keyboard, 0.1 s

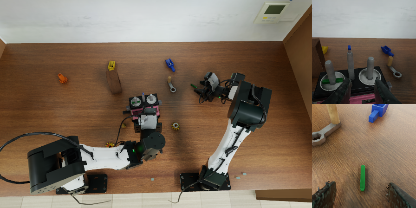R 234 852 501, -72 45 53, 59 0 81, 56. L -20 699 307, -1 12 99, 100 -1 1, 27. Camera 878, 1 90 43, 100 -2 0

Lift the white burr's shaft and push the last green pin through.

R> a2 f2 w1
